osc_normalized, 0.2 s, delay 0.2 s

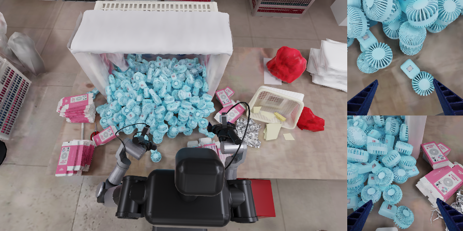R 439 -226 263, 79 10 -60, 14 -99 1, 103. L 313 224 175, 40 -16 -90, -30 -95 3, 92. Camera -8 58 1348, 41 0 -91, 2 -100 1

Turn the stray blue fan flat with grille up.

[0.000, 0.000, 0.000, 0.000, 0.000, 0.000, -1.00, -0.055, -0.052, -0.076, 0.010, 0.072, -0.006, -0.77]
